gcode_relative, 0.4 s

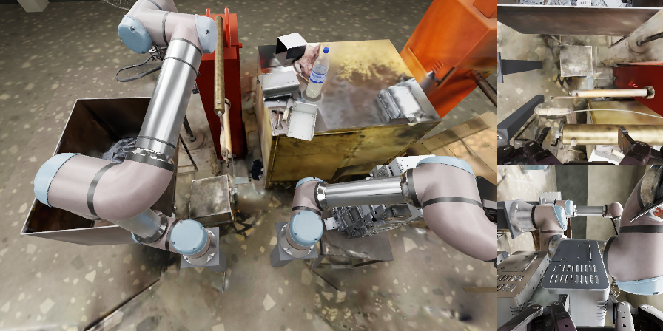R 11 -673 334, 45 89 -2, -1 3 100, 51. L 490 152 466, 1 -18 -98, 100 0 1, 87. Camera -181 8 1013, 50 -3 -87, -7 -100 0

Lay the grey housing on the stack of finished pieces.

T1 G91 G1 X0.5 Y0.4 Z0.1 A-0.3 B0.5 C-0.2 S9.8
T2 G91 G1 X0.0 Y0.0 Z0.0 A0.0 B0.0 C0.0 S87.6
